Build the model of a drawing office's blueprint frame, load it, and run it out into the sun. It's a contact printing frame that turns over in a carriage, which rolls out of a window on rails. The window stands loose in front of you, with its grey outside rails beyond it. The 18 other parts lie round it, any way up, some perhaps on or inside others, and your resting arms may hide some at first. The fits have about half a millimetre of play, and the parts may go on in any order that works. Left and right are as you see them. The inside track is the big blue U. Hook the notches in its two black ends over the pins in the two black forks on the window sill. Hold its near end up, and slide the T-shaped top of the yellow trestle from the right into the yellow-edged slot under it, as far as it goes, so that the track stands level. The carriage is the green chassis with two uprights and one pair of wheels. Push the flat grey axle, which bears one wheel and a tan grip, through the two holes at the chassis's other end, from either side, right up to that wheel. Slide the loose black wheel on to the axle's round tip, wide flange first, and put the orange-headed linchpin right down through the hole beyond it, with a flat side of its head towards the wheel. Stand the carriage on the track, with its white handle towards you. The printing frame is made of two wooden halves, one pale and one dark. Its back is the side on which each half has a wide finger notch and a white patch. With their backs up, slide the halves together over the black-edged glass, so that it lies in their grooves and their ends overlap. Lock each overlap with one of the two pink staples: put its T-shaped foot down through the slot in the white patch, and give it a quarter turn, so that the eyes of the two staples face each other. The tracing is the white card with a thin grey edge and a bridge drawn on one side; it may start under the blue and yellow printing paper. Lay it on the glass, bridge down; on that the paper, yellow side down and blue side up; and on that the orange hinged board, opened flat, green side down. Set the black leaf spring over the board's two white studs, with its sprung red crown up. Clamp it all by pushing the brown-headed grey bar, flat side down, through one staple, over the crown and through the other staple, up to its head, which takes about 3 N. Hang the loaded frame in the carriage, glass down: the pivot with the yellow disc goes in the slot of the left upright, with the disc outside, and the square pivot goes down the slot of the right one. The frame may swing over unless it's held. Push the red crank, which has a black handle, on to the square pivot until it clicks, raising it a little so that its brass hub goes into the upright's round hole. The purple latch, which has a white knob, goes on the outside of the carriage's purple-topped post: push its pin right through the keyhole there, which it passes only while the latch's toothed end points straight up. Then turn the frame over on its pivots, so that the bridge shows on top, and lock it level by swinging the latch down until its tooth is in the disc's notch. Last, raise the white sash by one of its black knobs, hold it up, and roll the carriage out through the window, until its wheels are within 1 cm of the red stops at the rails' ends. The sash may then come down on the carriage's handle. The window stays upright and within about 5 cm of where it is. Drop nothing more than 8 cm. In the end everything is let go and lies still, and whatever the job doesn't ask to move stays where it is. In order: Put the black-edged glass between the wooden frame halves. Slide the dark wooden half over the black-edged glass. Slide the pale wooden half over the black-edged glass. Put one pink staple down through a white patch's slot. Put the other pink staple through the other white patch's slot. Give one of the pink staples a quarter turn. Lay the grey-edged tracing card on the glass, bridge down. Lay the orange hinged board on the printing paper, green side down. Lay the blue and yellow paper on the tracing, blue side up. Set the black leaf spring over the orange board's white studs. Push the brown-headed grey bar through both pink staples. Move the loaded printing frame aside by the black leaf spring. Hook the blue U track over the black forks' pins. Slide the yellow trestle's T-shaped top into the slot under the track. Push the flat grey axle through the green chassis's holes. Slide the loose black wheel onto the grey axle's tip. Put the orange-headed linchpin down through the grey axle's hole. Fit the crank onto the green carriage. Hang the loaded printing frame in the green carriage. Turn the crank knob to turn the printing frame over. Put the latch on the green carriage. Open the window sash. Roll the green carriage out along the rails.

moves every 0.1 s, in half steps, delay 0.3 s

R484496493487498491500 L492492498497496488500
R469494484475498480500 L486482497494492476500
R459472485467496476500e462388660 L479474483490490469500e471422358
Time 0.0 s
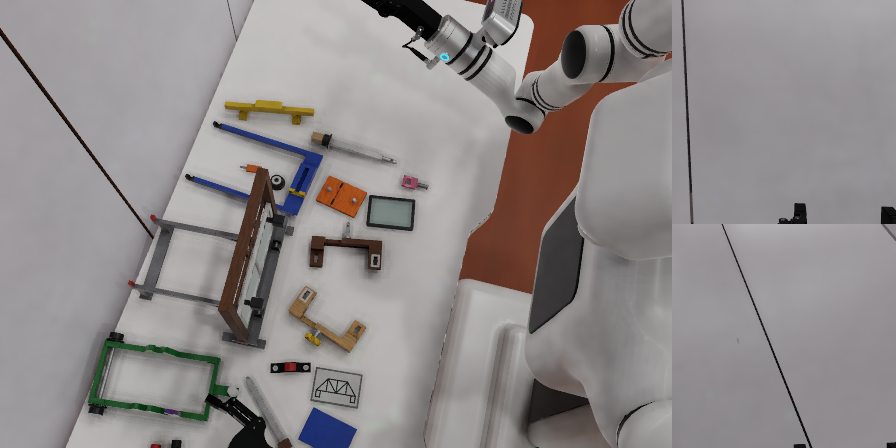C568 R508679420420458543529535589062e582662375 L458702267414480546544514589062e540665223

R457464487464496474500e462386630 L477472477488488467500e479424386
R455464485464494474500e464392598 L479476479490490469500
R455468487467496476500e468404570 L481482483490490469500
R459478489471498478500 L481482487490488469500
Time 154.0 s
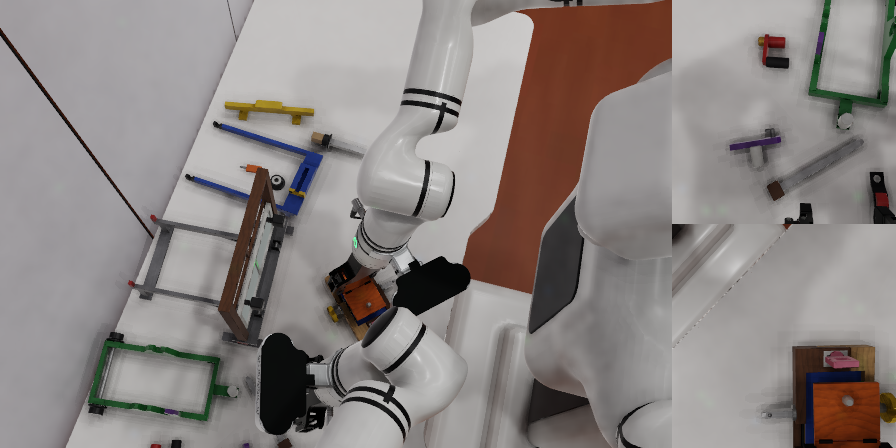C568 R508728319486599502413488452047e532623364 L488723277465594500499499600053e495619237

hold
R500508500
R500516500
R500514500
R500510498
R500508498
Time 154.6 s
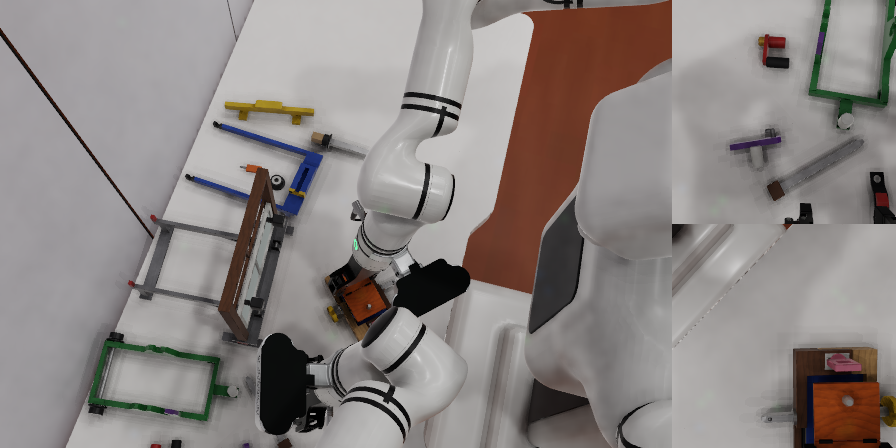C568 R507729319486599502413488452047e532624363 L488723277465594500499499600053e495619237

R502506500
R504504498
R506502496
R510500495
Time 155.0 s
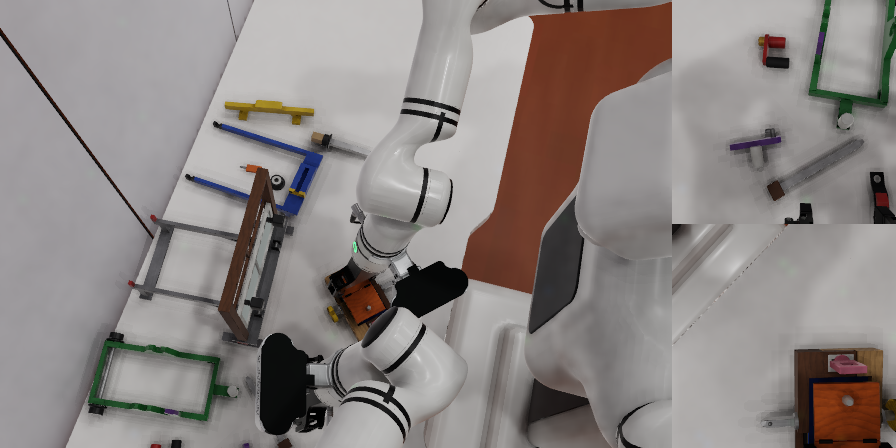C568 R507731319486599502413488452047e532625363 L488723277465594500499499600053e495619237

R510500497
R508502499500500498490
R508504499
R508504499500502494490
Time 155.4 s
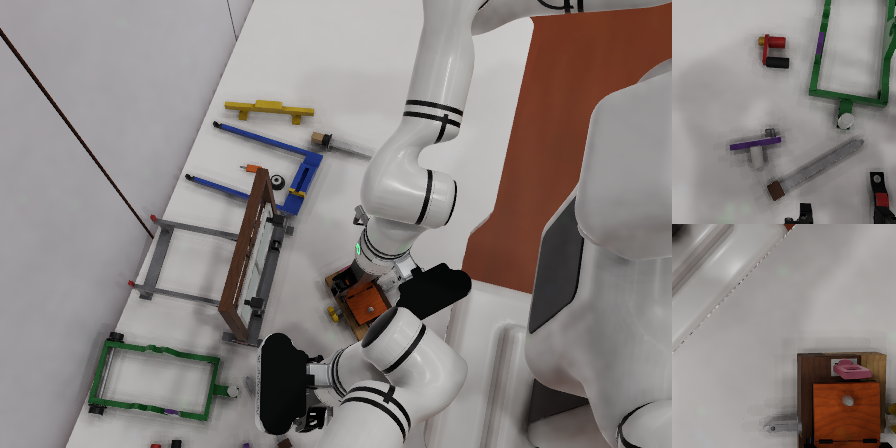C568 R509731318485599502413488452047e532626363 L488723277465594500499499600053e495619237

R506504498499502492490
R504504498499502492490
R504506498499500490490
R504506496499500490490
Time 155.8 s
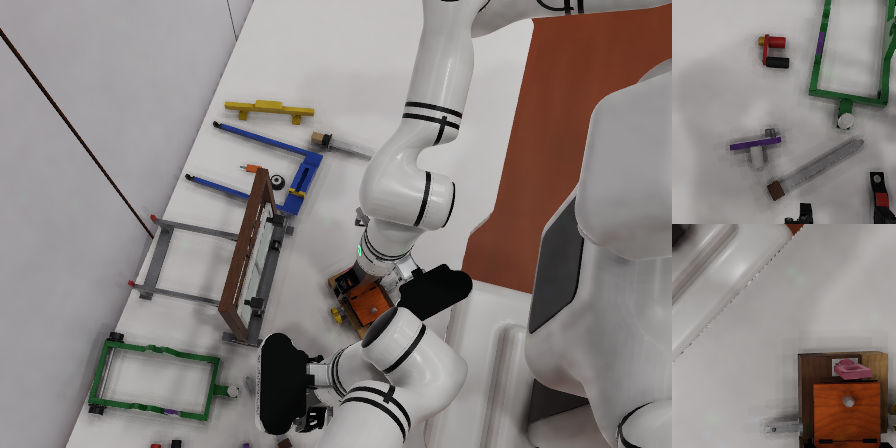C568 R510732318489599502412491453047e532626362 L488723277465594500499499600053e495619237

R504506496499502490490
R504506496499502490490
R504504496499502488490
R504504496499500492490e497494490
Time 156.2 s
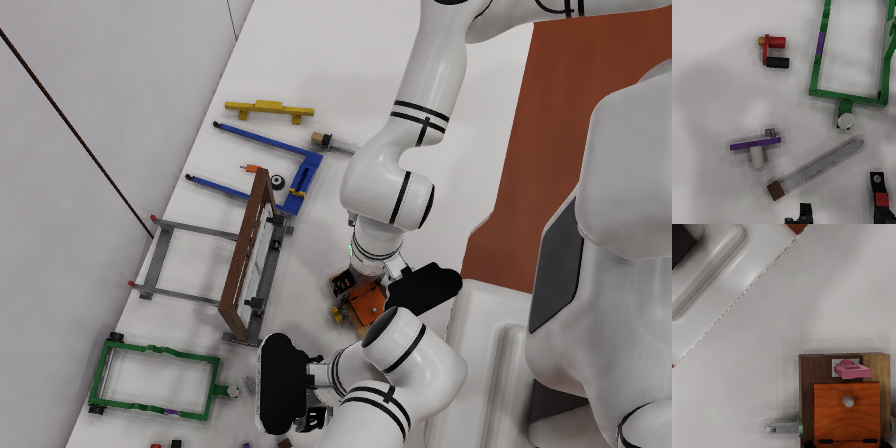C568 R510733318495600501412496453047e532627361 L488723277465594500499499600053e495619237

R504502496
R504502496
R504502496
R504502496
